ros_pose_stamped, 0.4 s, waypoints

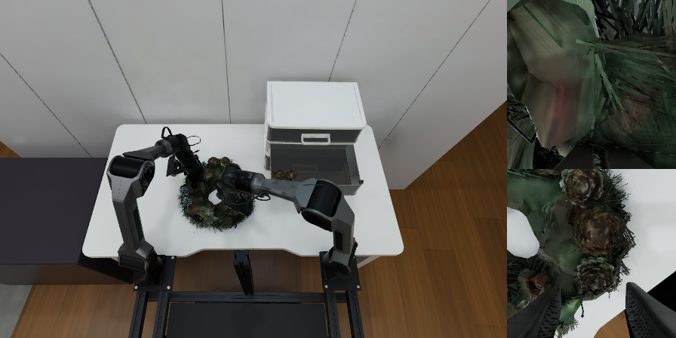R 185 34 141, 6 5 -100, -73 -68 -8, 47. L 318 153 51, -22 -33 -92, 96 10 -27, 1. Camera -184 -22 1040, 49 -2 -87, -2 -100 1
right_pose: {position: {x: 0.1845, y: 0.0335, z: 0.1411}, orientation: {x: -0.918, y: 0.396, z: -0.018, w: 0.033}}
right_gripper: {position: 0.0470}
left_pose: {position: {x: 0.3177, y: 0.1526, z: 0.0505}, orientation: {x: 0.641, y: 0.740, z: -0.203, w: 0.025}}
left_gripper: {position: 0.0013}

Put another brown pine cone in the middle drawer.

right_pose: {position: {x: 0.1760, y: 0.0416, z: 0.1358}, orientation: {x: -0.913, y: 0.407, z: -0.001, w: 0.015}}
right_gripper: {position: 0.0477}
left_pose: {position: {x: 0.3027, y: 0.1637, z: 0.0274}, orientation: {x: 0.643, y: 0.738, z: -0.204, w: -0.008}}
left_gripper: {position: 0.0030}
